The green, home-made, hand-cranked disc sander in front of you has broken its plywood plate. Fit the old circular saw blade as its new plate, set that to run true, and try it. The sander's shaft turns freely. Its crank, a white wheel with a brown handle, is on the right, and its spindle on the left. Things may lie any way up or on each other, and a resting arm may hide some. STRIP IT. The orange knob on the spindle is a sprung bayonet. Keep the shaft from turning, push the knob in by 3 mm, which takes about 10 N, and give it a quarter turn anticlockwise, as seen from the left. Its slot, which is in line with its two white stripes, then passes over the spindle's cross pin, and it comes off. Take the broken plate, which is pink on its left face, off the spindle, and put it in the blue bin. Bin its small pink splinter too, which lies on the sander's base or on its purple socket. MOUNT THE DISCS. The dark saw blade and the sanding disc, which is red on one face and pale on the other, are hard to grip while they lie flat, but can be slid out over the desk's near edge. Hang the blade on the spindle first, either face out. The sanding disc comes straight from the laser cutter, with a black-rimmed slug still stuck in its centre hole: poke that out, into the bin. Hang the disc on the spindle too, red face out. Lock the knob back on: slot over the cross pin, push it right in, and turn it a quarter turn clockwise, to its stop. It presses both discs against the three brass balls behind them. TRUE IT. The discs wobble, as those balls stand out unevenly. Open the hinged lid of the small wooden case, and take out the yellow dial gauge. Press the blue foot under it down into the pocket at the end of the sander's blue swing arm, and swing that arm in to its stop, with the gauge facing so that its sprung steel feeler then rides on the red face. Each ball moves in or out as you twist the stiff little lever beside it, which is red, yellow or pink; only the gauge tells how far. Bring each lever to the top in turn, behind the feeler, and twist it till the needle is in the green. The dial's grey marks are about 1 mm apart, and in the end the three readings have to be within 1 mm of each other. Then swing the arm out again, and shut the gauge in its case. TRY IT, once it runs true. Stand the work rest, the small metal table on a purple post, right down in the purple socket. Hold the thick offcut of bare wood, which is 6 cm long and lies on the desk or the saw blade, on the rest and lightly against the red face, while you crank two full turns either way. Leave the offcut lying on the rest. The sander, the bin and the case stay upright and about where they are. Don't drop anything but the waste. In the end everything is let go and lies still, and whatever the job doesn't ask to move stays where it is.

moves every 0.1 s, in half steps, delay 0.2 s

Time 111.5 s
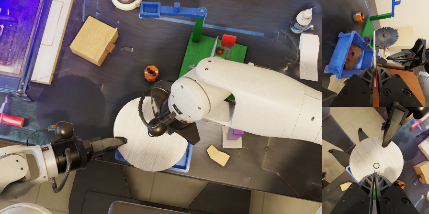C576 R500725291470595490439489579000e592650269 L481731286590531530530405510004e377659224

R494506503
R496506502
R498504502
hold
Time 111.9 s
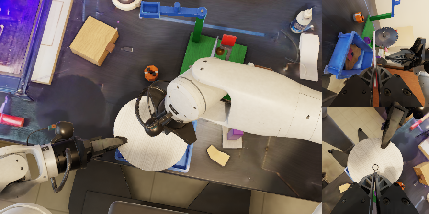C576 R498726292470595490439489579000e591651270 L481731286590531530530405510004e377659224

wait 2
R496520500
R492534501
R492534497
R496518498
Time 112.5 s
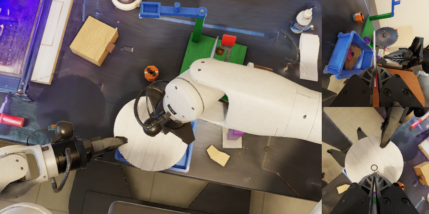C576 R497729292470595491439489579000e590652271 L481731286590531530530405510004e377659224

R496516498
R496518498
R496518496
R498514498
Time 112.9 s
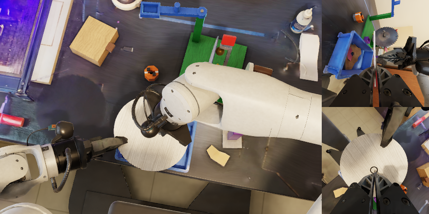C576 R496733292470595490439489579000e589654272 L481731286590531530529405510004e377659224

R498510498
R498510500
R498512500
R498510498
